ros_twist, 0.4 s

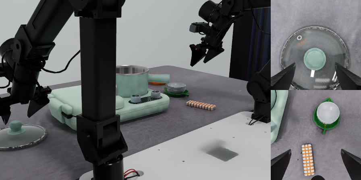R 247 -274 163, 49 6 -87, 13 -99 0, 87. L 355 363 67, 49 8 -87, 16 -99 0, 67. Camera -440 593 361, 75 -61 -27, -63 -78 0

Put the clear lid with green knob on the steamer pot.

right_twist: {linear: {x: 0.000, y: 0.000, z: 0.000}, angular: {x: 0.00, y: 0.00, z: 0.00}}
right_gripper: {position: 0.088}
left_twist: {linear: {x: 0.015, y: 0.003, z: -0.024}, angular: {x: 0.00, y: 0.00, z: 0.00}}
left_gripper: {position: 0.066}
